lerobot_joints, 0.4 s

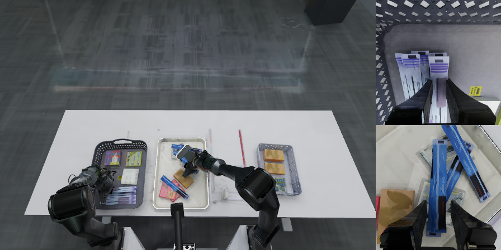R joints 43 108 -60 -11 22 1, 318 -29 43, 34 23 -91, 73 -67 11, 37. L joints 16 92 -31 -5 34 -74, 201 352 29, 0 0 -100, 100 3 0, 19. Camera -84 -18 1031, 54 0 -84, -1 -100 -1
{"right_j1.pos": 43.4, "right_j2.pos": 108.1, "right_j3.pos": -59.6, "right_j4.pos": -11.1, "right_j5.pos": 21.6, "right_j6.pos": 0.9, "right_grip.pos": 38, "left_j1.pos": 16.2, "left_j2.pos": 91.9, "left_j3.pos": -31.4, "left_j4.pos": -4.6, "left_j5.pos": 33.9, "left_j6.pos": -73.9, "left_grip.pos": 20}

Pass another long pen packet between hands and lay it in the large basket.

{"right_j1.pos": 43.2, "right_j2.pos": 108.7, "right_j3.pos": -59.0, "right_j4.pos": -11.7, "right_j5.pos": 20.9, "right_j6.pos": 1.3, "right_grip.pos": 39, "left_j1.pos": 16.2, "left_j2.pos": 91.9, "left_j3.pos": -31.0, "left_j4.pos": -4.9, "left_j5.pos": 33.8, "left_j6.pos": -73.7, "left_grip.pos": 6}
